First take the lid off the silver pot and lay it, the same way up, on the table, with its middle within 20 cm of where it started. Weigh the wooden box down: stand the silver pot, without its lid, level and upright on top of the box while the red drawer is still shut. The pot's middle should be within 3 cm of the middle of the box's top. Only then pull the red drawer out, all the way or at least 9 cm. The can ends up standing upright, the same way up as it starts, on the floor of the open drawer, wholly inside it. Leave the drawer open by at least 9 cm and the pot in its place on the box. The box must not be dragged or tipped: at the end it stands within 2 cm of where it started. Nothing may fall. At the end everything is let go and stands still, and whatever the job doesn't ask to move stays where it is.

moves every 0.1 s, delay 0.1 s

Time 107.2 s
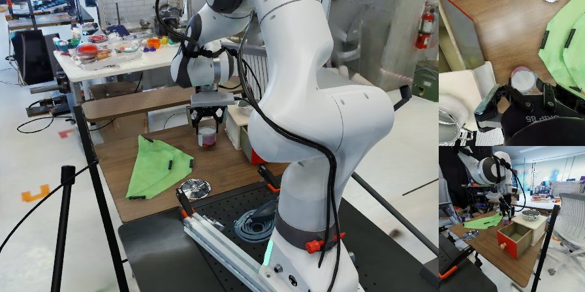C532 R489677546499600501401500483065e519538456

R517418481
R537436466498498500490
R554456453498496499490
R572478450498494499490
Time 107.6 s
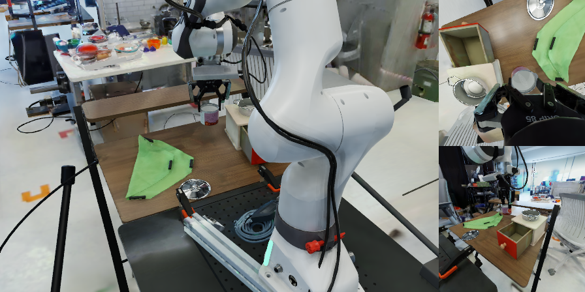C532 R493655544499600501401500484065e523526447

R583492452498493500490
R588498467500493500490
R588501481501493501490
R574507492502493501490
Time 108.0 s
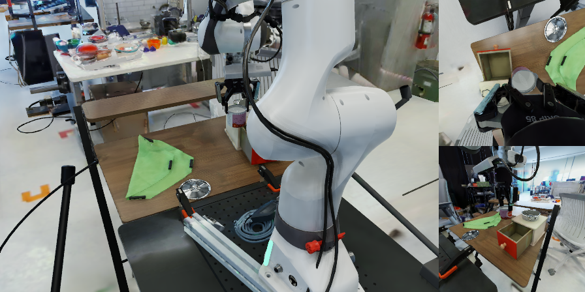C532 R514652533501600498402500480065e531517439

R559514498502494501490
R533524501503495501490
R513532503502496502490
R500535505502497502490
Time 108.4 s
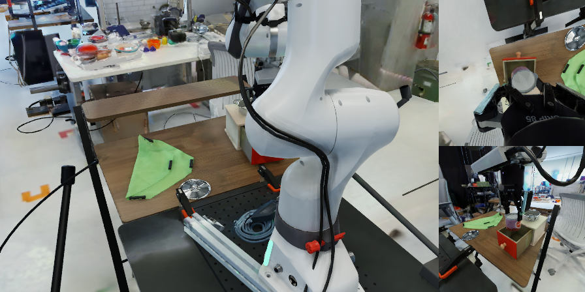C532 R537655529501600498403501476065e537516438

R496534506502498502490
R495529507502498502490
R495523508502498502490
R495514508502498502490
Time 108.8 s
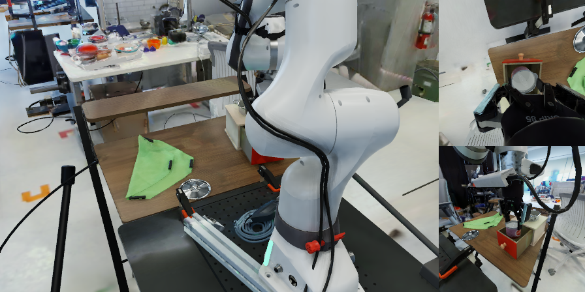C532 R537664529502600498403501475065e537519442

R495508509502499503490
R495505510502499503490
R495503510502499503490
R495503510502499502490
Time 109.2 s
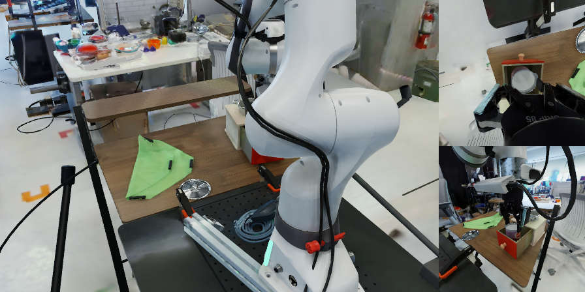C532 R537666528502600498403501475065e536520444

R495503510502499502490
R496504508
R498504506
R500503504
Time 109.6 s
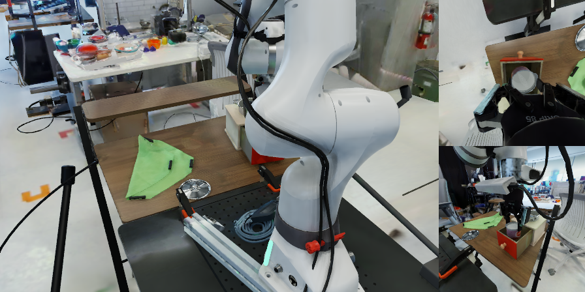C532 R536666530500600500403500474065e537521444

R501502502
hold
hold
hold
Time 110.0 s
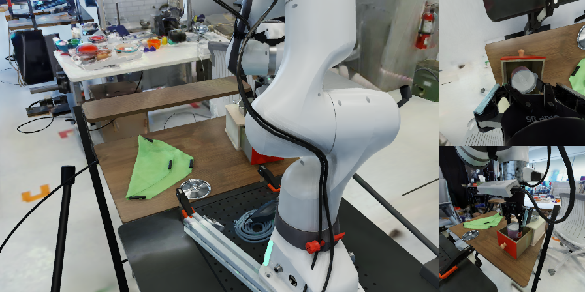C532 R536667531500600500403500474065e537521445

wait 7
R500503500500499500490
R500508500
R500514500
R500520500
R500524500
R500525501
R501522502
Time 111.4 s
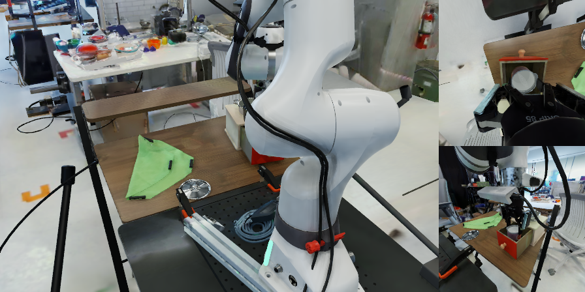C532 R536671531500600500404500473065e537523447

R501519503
R500515504
R500513504
R500509504
